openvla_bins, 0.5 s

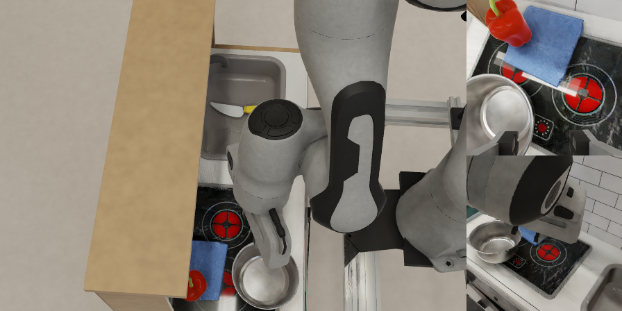R 35 122 987, -7 60 80, -31 -77 55, 40. Camera 1033, 0 -42 -91

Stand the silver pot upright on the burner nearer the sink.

127 138 123 122 126 124 136
